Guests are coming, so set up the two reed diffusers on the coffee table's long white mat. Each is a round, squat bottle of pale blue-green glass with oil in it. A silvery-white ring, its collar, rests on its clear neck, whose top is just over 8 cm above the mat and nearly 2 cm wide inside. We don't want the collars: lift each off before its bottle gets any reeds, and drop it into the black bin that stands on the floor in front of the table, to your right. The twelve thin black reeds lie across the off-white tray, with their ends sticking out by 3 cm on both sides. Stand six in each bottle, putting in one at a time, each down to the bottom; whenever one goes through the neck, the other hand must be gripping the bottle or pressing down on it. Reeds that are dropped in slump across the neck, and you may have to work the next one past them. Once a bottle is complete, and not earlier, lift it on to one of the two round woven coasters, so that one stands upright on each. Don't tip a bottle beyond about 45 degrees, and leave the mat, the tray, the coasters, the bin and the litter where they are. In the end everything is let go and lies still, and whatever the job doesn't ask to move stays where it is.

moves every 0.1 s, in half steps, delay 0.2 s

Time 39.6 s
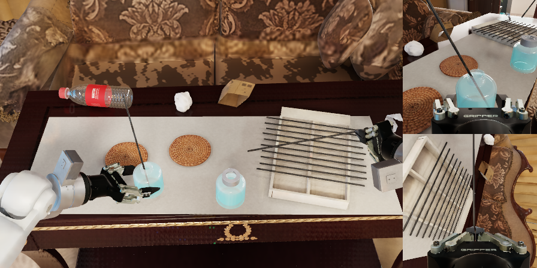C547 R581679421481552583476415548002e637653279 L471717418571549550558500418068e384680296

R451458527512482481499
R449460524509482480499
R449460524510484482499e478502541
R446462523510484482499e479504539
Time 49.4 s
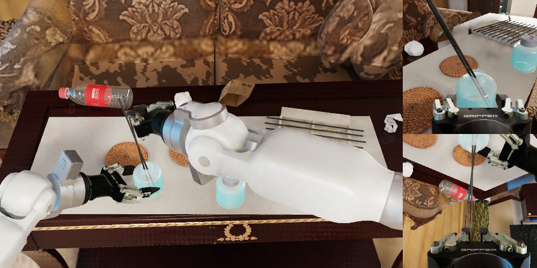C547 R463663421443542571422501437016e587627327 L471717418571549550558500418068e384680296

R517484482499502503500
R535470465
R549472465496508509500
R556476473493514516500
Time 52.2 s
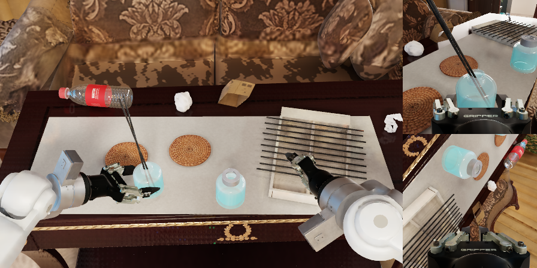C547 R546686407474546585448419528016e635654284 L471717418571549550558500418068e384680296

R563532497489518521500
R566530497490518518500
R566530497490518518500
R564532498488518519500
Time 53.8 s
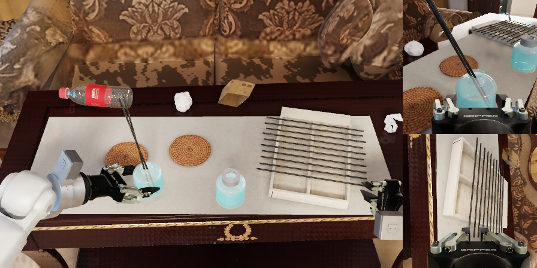C547 R588708404486559579506420560016e641655264 L471717418571549550558500418068e384680296

R520506502499506505500
R516506500498504504500
R514506501498504504500
R514506501499504505500
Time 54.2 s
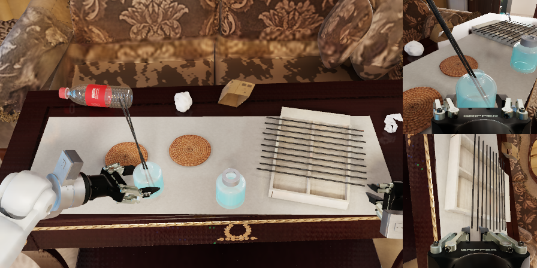C547 R592710404486560579511422562016e641655263 L471717418571549550558500418068e384680296

R514506501499504505500
R512502500
R505498501
hold
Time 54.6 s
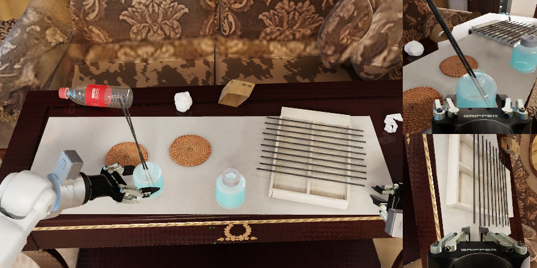C547 R595712404486561578514423563016e641655263 L471717418571549550558500418068e384680296

hold
R489512521
R478526541
R476530541
R485526533
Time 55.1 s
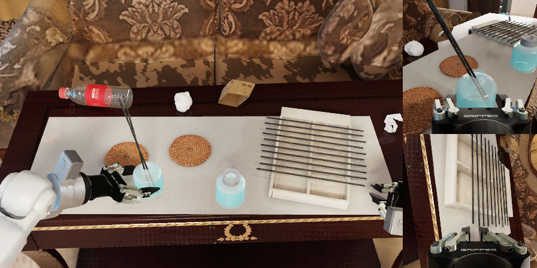C547 R594713407486561578515423562016e641656265 L471717418571549550558500418068e384680296

R493516523
R494510513
R500504507500500500485
R501502502500500500485
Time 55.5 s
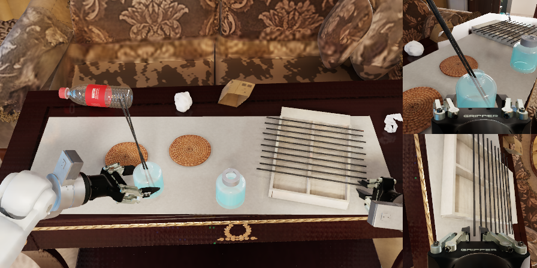C547 R590717412486561578515423563016e639659272 L471717418571549550558500418068e384680296

R501500502500500500493
R500500500
hold
hold
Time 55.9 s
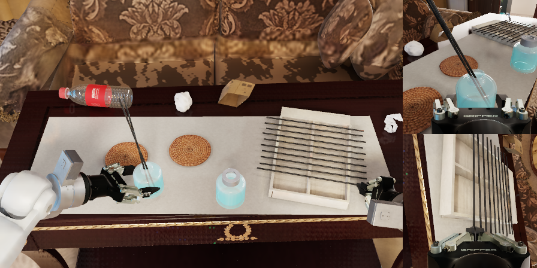C547 R590717413486561578515423563002e638659272 L471717418571549550558500418068e384680296

R500452504505494492499
R500402507510486485499
R495362519515482482499
R490358525517482482499
R490408518513490490499
R496458509508496498499
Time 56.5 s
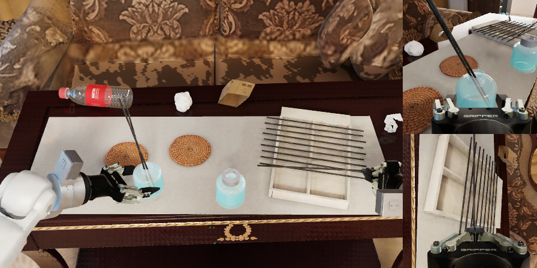C547 R590702414485559579500420560002e639656271 L471717418571549550558500418068e384680296

R499486503
R502488503
R502490503e499508503
R500490504
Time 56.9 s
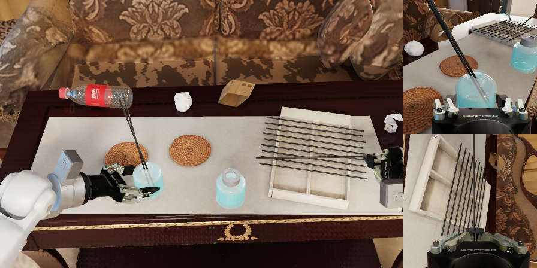C547 R589695415483557581496418557002e639655271 L471717418571549550558500418068e384680296

hold
R499504498
hold
hold
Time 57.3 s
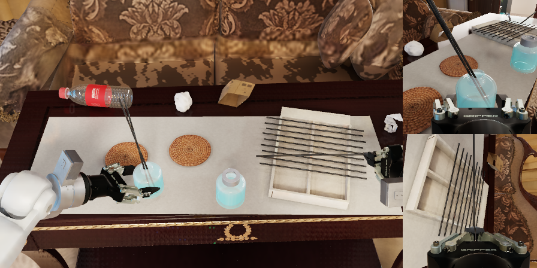C547 R589693416483556581496417556002e639656271 L471717418571549550558500418068e384680296

hold
R483472515505492490499
R466440532511482479499
R453422542516478481499
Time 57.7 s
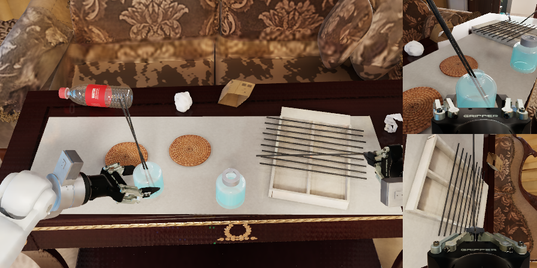C547 R589693416483556581494417556002e639656272 L471717418571549550558500418068e384680296

R458428542516482483499
R457440538513484483499
R454440535515482482499
R454440533516482483499
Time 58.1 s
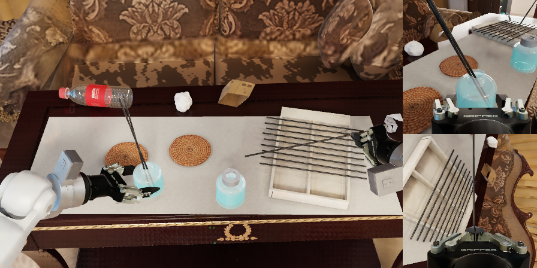C547 R580683423480552583474415547002e636656280 L471717418571549550558500418068e384680296

R454442533514484484499
R449440531513484483499
R447442528513484483499
R447442525514484484499e477498540
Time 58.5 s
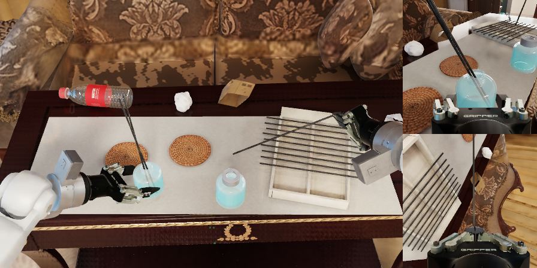C547 R570674429475548584458416535002e633655287 L471717418571549550558500418068e384680296

R446444523514484484499e476498538
R443448521512484486499
R442452516511484484499
R442446512513484483499
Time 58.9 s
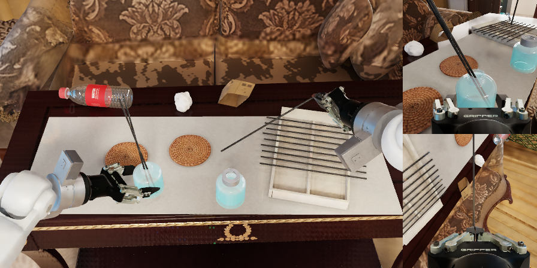C547 R558665434470544585444420522002e628654295 L471717418571549550558500418068e384680296

R439450511513482483499
R436452506513482483499
R437452503514484484499
R433454498514482484499
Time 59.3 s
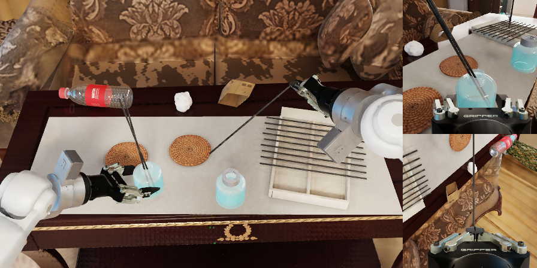C547 R545658436465542584432427509002e624651302 L471717418571549550558500418068e384680296

R432458497513482483499e475494529
R432458497514484484499e474494527
R430462493512484486499
R431466490513484483499
